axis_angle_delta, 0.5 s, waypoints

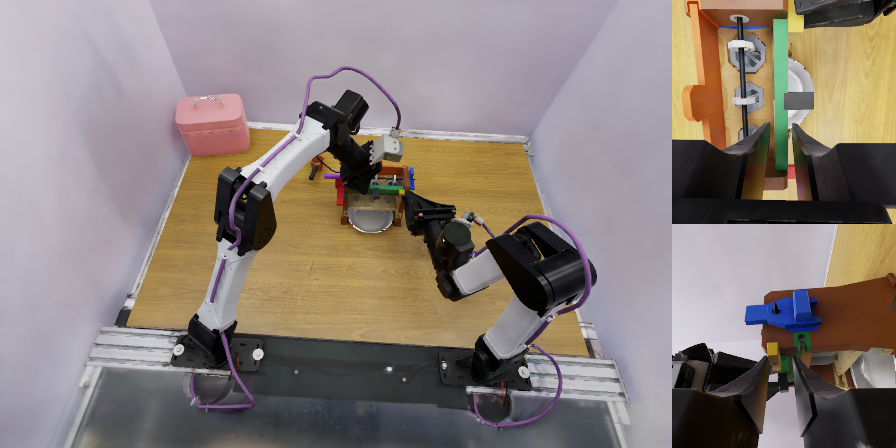R 373 -132 143, 98 19 -1, -2 7 -100, 25. L 393 -18 156, 0 -65 -76, -100 -1 2, 23. Camera -171 36 843, 54 2 -84, 6 -100 2

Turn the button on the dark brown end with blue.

right position: 0.1 0.0 0.4; rotation: -0.68 -0.73 0.00 1.3; gripper: 2.6
left gripper: 2.2
